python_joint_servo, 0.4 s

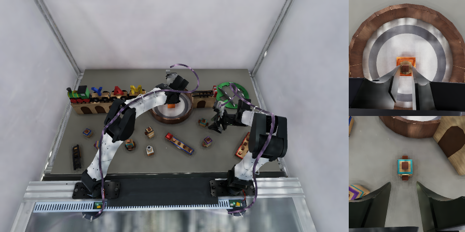R joints -12 94 44 -18 -57 -64, 322 -246 48, 37 78 -50, 91 -43 0, 51. L joints -43 136 117 -36 -31 -36, 471 -33 70, 71 4 -70, 5 -100 0, 20. Camera -184 -23 902, 54 -2 -84, -2 -100 2
right.servo_j([-0.216, 1.640, 0.776, -0.321, -0.995, -1.125])
right.gripper.move(0.051)
left.servo_j([-0.748, 2.378, 2.036, -0.630, -0.545, -0.629])
left.gripper.move(0.020)

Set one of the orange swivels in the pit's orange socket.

right.gripper.move(0.052)
left.servo_j([-0.730, 2.187, 1.931, -0.751, -0.494, -0.604])
left.gripper.move(0.028)
